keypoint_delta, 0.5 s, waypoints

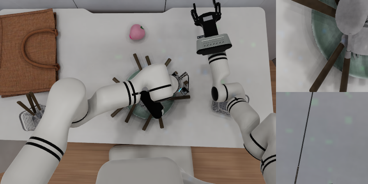R 190 708 443, -13 5 99, 96 -24 14, 62. L 118 825 185, 31 92 22, -56 -1 83, 26. Camera 889, -6 98 18, 100 6 0

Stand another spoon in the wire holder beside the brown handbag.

L511533504503501496498501503
